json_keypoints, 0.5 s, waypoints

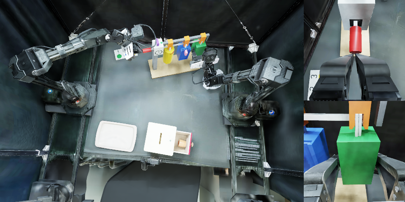R 297 -200 169, 96 28 -5, 28 -96 4, 54. L 217 112 237, 18 -62 -77, -96 -28 0, 0. Camera -275 21 1054, 27 2 -96, 7 -100 0
{"right": {"points": [181.8, -233.2, 175.0, 286.6, -164.4, 167.4, 307.3, -235.7, 170.7]}, "left": {"points": [195.0, 186.4, 329.2, 206.9, 109.7, 237.2, 226.1, 115.3, 237.2]}}

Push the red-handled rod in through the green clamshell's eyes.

{"right": {"points": [182.7, -232.3, 176.7, 293.1, -182.6, 172.4, 302.7, -215.4, 173.6]}, "left": {"points": [196.9, 176.8, 330.0, 209.4, 99.6, 238.4, 228.6, 105.3, 238.4]}}
